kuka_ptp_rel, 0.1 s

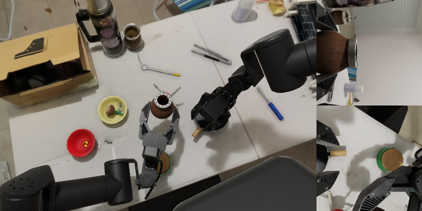R joints 58 -131 -27 -127 -40 13 29, 292 -129 136, -15 36 -92, 90 43 2, 50. L joints 125 145 56 -104 33 -35 69, 377 -24 181, 87 -50 1, -50 -87 0, 80. Camera 166 63 862, 30 -10 -95, -32 -95 0

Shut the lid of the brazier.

R: PTP_REL {A1 -1.30, A2 1.07, A3 -0.06, A4 0.12, A5 -1.47, A6 -0.09, A7 1.07}
R: GRIP(50.5)
L: PTP_REL {A1 0.02, A2 1.41, A3 0.82, A4 2.14, A5 1.71, A6 -0.41, A7 -1.27}
L: GRIP(38.4)
